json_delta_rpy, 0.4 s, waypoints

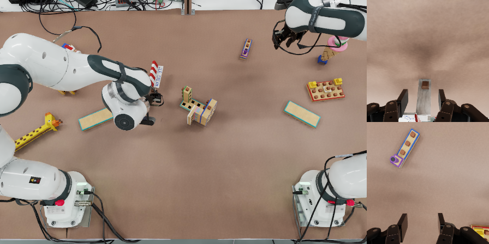R 577 -397 205, 0 1 -100, 22 -98 -1, 50. L 438 192 47, 70 -11 -70, 15 99 -1, 51. Camera -89 23 1038, 35 1 -94, 0 -100 -1

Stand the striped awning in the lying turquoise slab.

{"left": {"position": {"x": 14.5, "y": -3.2, "z": -14.5}, "rotation": {"roll": 0.2, "pitch": 0.0, "yaw": -0.6}, "grip": 0.56}}
